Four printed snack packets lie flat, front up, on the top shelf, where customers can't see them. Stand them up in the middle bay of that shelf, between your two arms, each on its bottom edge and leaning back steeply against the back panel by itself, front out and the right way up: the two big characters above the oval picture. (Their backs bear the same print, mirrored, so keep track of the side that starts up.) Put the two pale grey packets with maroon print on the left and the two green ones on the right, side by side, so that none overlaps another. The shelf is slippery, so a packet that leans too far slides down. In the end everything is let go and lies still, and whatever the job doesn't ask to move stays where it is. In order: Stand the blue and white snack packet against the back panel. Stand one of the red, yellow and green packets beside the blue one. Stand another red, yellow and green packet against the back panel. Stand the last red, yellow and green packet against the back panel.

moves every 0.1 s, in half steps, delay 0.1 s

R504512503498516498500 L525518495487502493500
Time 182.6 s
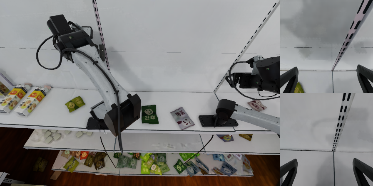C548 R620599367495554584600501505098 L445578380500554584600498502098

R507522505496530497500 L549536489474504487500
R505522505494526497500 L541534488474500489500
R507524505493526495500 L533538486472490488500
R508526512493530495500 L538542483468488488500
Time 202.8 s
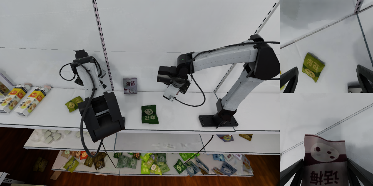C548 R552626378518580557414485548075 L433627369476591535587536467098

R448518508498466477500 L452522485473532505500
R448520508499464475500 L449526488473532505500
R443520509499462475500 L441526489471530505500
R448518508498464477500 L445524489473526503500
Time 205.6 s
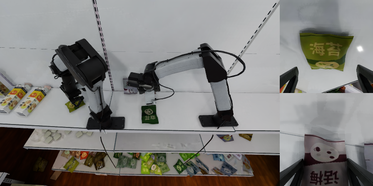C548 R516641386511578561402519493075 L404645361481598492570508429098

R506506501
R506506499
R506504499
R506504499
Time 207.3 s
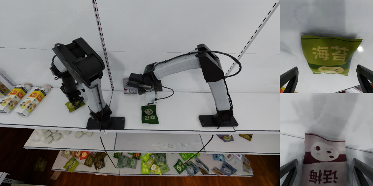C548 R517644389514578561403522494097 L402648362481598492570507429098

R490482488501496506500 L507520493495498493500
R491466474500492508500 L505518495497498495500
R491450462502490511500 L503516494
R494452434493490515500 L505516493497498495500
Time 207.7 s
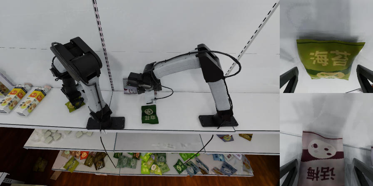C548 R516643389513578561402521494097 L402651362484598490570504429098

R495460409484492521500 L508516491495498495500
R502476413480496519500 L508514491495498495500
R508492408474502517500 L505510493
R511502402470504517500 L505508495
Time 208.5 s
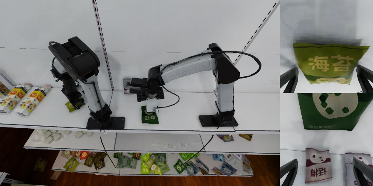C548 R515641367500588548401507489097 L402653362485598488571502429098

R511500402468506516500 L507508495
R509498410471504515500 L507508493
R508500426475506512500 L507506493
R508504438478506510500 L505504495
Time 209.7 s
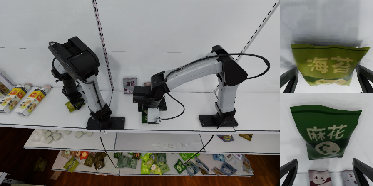C548 R516645349496595530400498493097 L403653362486598488571502430098

R510500469491500502500 L505504497
R509496473493500503500 L505504497
R509494475493500503500 L505504497
R509494475493500503500 L505504497
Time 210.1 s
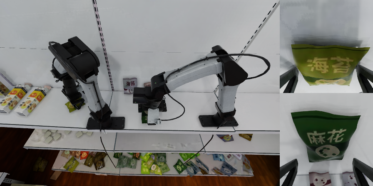C548 R516646348496596529400498494097 L403653362486598488571502430098

R508496477493500503500 L505504497
R506492481493500503500 L505504497
R500490488 L505504497
R499492494 L505504497
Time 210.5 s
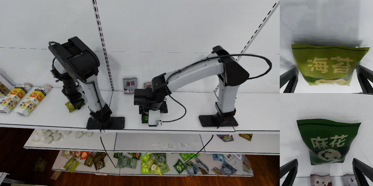C548 R517646346496596527400498494097 L403653362486598488571502430098

R501496496 L505504497
L505504497
L505504497
L505504497
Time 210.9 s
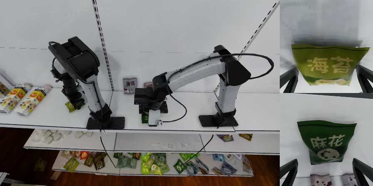C548 R517645345495597526400496494097 L403653362486598488571502430098

L505504497
R493502503501502504500 L505504497498500498495
R485504503502504509500 L505504497498502498495
R489512504501504504500 L505502497498502498494
R497518504 L505502497498502498494
R499526504501502494500 L503502496498502498494
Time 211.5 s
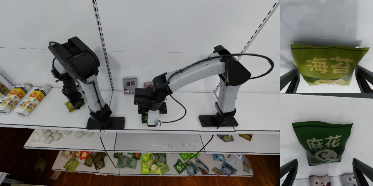C548 R516646345493596526400494495097 L402653362485598488571503430091

R501534504502500492500 L502502498498500498494
R499538504502500490500 L504474499504500503494
R501544504502500490500 L506452499509500508494
R501544504502500490500 L506444503510500510495
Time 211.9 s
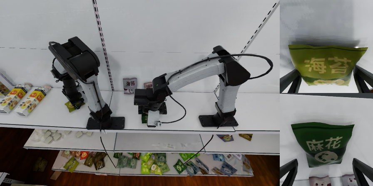C548 R516648345493596526400494495097 L404653361486598487571501430086

R499538504502500492500 L503442515516500513495
R501536504502500490500 L511450516515500509507
R501534504502500490500 L515456517515500507500
R501532504502500492500 L516462521515500505500
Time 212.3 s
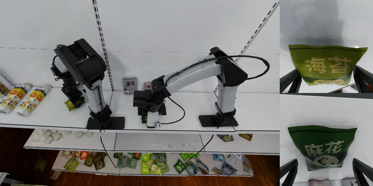C548 R516650345495597526400496495097 L406647360483598490572505431086

R499528504501500494500 L514466521515500505500
R499528504501500494500 L513468519513500505500
R501528504502500492500 L513470519513500505500
R501530504502500492500 L513470519513500505500
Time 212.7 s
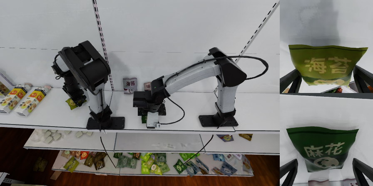C548 R515650345495597526400496495097 L408644360483598493573508432086

R501530504502500492500 L513470519514502503500
R501528504502500492500 L509472518514502503500
R501526504501500494500 L505476517511502504500
R499526504501500494500 L503480517509502504500
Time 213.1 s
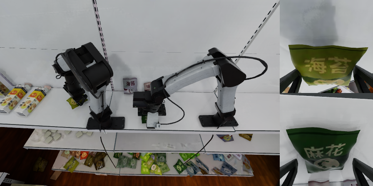C548 R516651345496597526400497495097 L410643361483598495573510433086

R499520504 L501482516507502503500
R499510504 L501482515507502503500
R495502503 L499482514507502503500
R495500503 L497482514507502503500
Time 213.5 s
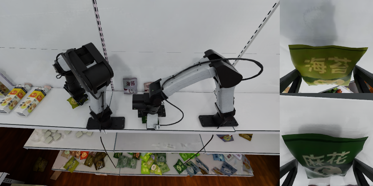C548 R516654345498597526400500495097 L411642361482598496573510433086

R495500503 L496486511506502503500
R495500503 L494488509
R495500503 L494490509
R496500501 L493490507
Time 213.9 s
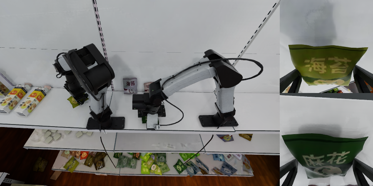C548 R516654345498597526400500495097 L411641362482598498573512432086

L493492507
L495494503
L498496502
hold
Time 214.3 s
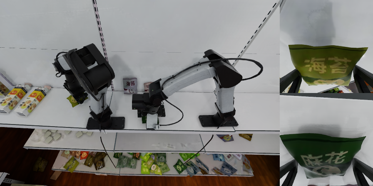C548 R516654345498597526400499495097 L411640363481598499573513432086

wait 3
R502500500500500498495 L510494502504500499500
R502500500500500500495 L520488504506498499500
R502500500500500500494 L531482508509498498500
R502500500500500500494 L537480507511496498500
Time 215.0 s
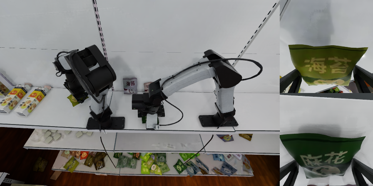C548 R516654345498597526400499495093 L412638363481598501572514432086

R502500500500500500494 L539480508513496496500
R502500500500500500494 L539480509513494496500
R500478500501500504495 L543482510511494494500
R500456500500500508495 L545484511511492494500
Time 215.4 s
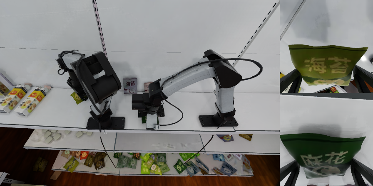C548 R516654345498597526400499495090 L419634364482598507572518433086

R515432509506506513507 L543482510513492496500
R527408517513512519500 L539480511513492496500
R533410521513512517500 L529486508511492496500
R542416526519516516500 L527488509509492494500
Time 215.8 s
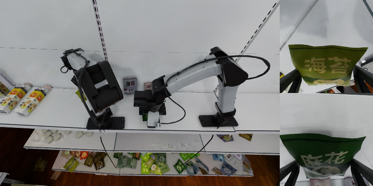C548 R516649346495596527400496496090 L425631365482598512573521435086

R553424531522520512500 L531488508509492494500
R557426531522520512500 L531486510509494496500
R537440521513558529500 L537484511513492494500
R522458512502594545500 L542484512513492494500
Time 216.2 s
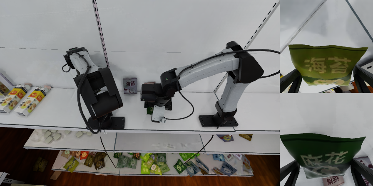C548 R523638350491593536401488506090 L431628366485597517574523437086

R517478505493624556500 L549482511514490492500
R516482503488640561500 L549480511514488490500
R514480501485646566500 L551482512514486490500
R512480500485650568500 L553486512514486489500
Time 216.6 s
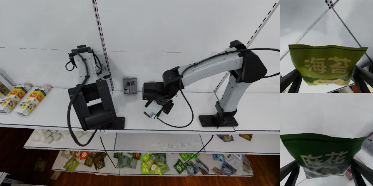C548 R524636351491592538425468558090 L440625368487596524575526439086

R512480500485652568500 L553490510514486489500
R514478501484654570500 L551490510512484488500
R512478500484654570500 L549494507512482488500
R512478500484654570500 L548496505510480488500
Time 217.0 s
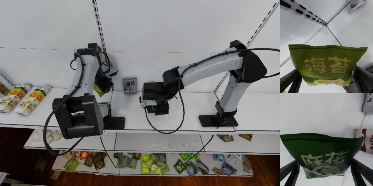C548 R524637351491592538495461592090 L450622370493594533576526441086

R512478500484654570500 L548498505510478488500
R512478500484656570500 L548500507510478488500
R537476517497618558500 L541502508510476490500
R560474536512582545500 L535504511510476492500
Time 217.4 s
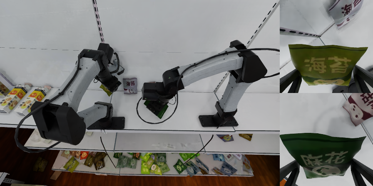C548 R525637351491592539568477570090 L461620370500592540579525443086

R567470543520552532500 L525508509507476493500
R565464555525538529500 L522510510507478493500
R572466561530532526500 L527512509509480494500
R570468560528528522500 L525514509507482497500
